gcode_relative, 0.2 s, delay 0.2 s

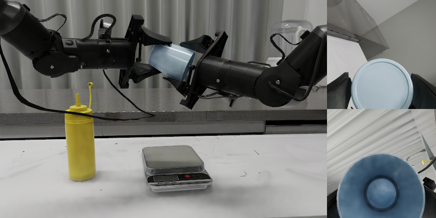R 262 -32 272, 74 65 16, -21 45 -87, 71. L 276 2 289, 44 -90 -1, -49 -25 84, 62. Camera -285 19 291, 98 -4 -21, -4 -100 0

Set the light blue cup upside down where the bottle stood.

T1 G91 G1 X0.1 Y-0.3 Z0.3 A0.0 B0.0 C0.0 S66.5
T2 G91 G1 X0.8 Y-0.1 Z-0.1 A0.0 B0.0 C0.0 S53.7
